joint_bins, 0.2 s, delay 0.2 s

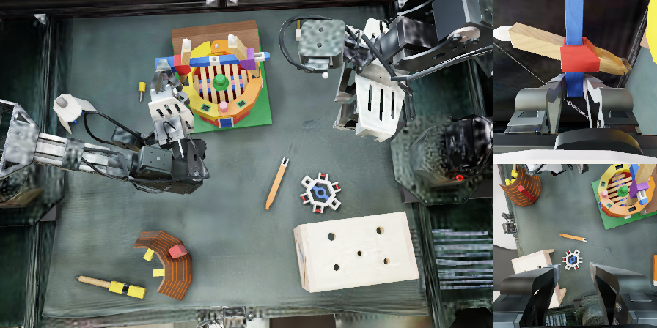R joints -5 -20 -3 5 94 10, 3 -172 366, -5 31 -95, 97 -22 -12, 36. L joints -9 22 12 73 105 139, 153 102 228, 97 23 -8, -6 -9 -99, 17. Camera -191 -26 901, 23 -2 -97, -5 -100 0

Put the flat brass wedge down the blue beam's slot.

129 116 145 127 133 120 162 128 132 130 127 127 124 0
